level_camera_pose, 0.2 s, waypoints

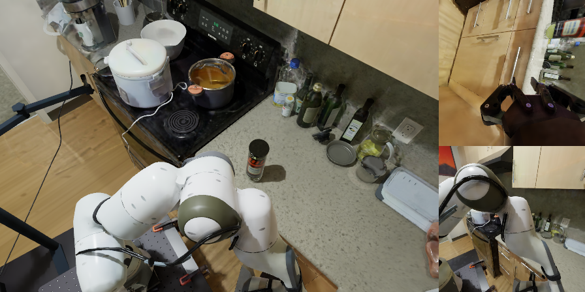R 208 1080 264, 31 52 79, 17 -85 49, 46. Camera 1528, 0 82 57, 100 0 0
R552770316531552579517415549046

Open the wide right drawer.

R558783320540538584524408530046
